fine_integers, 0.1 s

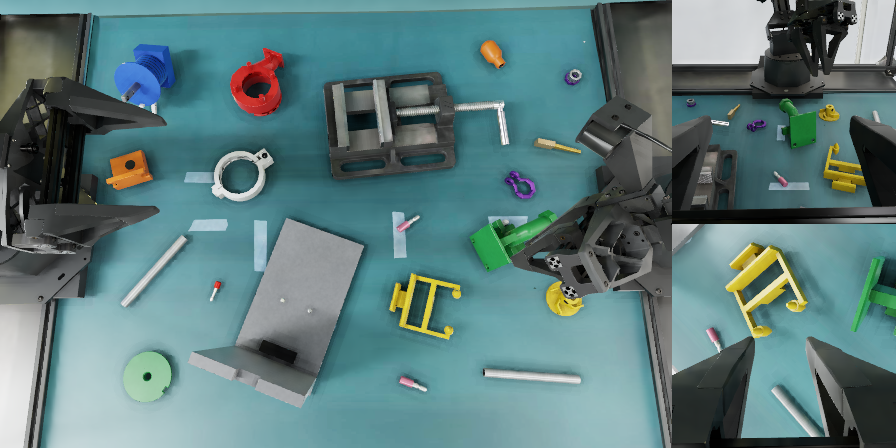R -60 -202 172, -2 54 -84, 54 -70 -46, 28. L 3 175 298, 0 -100 -1, -100 0 -1, 78. Camera -142 2 673, 23 2 -97, -1 -100 -2
-5981,-20227,17237,-24777,-7398,-1842,2810,263,17466,29840,12102,-12198,12114,7760

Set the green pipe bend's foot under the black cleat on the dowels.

-5972,-20953,14438,-26649,-6911,-2214,2778,263,17465,29846,12101,-12198,12115,7760
